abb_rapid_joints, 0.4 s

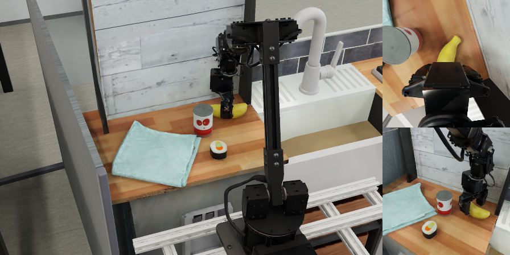R joints -9 27 7 2 54 -79, 364 -61 27, 1 0 -100, 92 -38 1, 50. Camera -477 285 710, 74 -23 -63, -30 -95 -1
MoveAbsJ [-9.3,27.1,6.8,2.0,54.1,-78.5], vmax, fine, tool0;
g_MoveTo 49.8;

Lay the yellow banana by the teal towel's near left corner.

MoveAbsJ [-9.2,27.8,6.8,2.0,53.5,-78.5], vmax, fine, tool0;
g_MoveTo 15.0;
